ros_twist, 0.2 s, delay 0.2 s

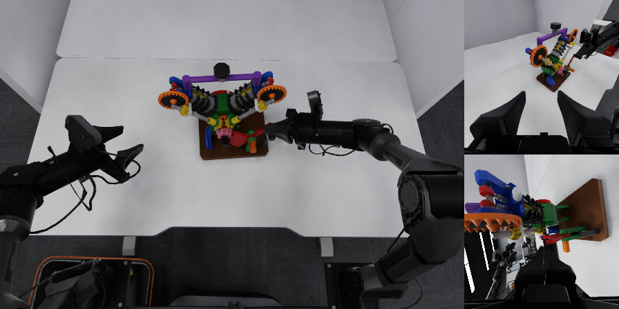R 358 -98 165, 24 90 -37, -9 -36 -93, 0. L 287 227 237, 66 -58 -49, -66 -75 -1, 59. Camera -1 3 849, 39 -1 -92, 1 -100 2

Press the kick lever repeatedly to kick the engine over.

right_twist: {linear: {x: 0.002, y: -0.025, z: -0.097}, angular: {x: 0.01, y: 0.01, z: 0.01}}
right_gripper: {position: 0.000}
left_twist: {linear: {x: 0.000, y: 0.000, z: 0.000}, angular: {x: 0.00, y: 0.00, z: 0.00}}
left_gripper: {position: 0.060}
